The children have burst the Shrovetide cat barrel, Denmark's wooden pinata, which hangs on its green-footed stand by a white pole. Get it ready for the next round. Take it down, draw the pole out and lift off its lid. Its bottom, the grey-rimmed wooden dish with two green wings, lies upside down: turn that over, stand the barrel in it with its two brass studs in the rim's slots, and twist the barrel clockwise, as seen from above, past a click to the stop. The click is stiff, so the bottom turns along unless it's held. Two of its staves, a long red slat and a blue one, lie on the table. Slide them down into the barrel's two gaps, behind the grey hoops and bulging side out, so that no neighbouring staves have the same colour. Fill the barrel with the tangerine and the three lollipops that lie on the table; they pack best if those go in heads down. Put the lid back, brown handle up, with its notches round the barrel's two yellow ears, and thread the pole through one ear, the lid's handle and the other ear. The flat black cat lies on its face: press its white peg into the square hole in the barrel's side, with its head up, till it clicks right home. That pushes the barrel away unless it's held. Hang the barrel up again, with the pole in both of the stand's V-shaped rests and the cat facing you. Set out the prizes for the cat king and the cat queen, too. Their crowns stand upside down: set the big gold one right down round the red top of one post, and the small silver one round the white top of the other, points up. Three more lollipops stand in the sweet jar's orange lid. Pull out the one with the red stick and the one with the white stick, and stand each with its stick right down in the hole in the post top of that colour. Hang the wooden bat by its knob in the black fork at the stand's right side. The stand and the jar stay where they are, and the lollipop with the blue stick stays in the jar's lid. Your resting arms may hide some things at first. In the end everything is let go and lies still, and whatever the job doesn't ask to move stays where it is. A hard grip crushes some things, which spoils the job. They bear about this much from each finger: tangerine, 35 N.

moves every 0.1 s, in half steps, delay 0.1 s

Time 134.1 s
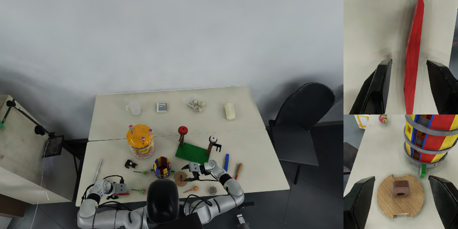C555 R515772333413548490489501599058e572730300 L425789312525597500503499400037e415716276

R492538494
R488534493
R494524494
R494522494
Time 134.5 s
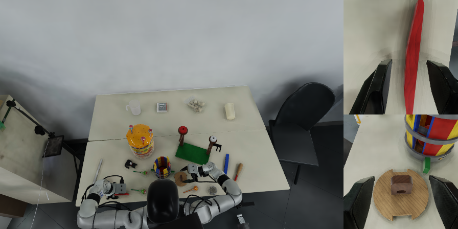C555 R514777333413549490489501599058e571733301 L425789312525597500503499400037e415716276

R494520494
R492522494
R492522492
R492522492
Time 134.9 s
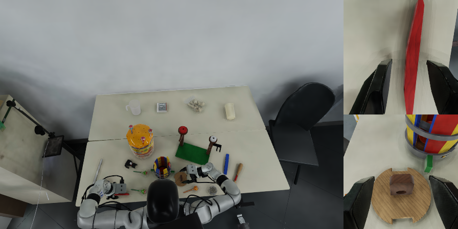C555 R513780333413549490489501599058e570735302 L425789312525597500503499400037e415716276

R494518492
R496512494
R496508494
R496506494
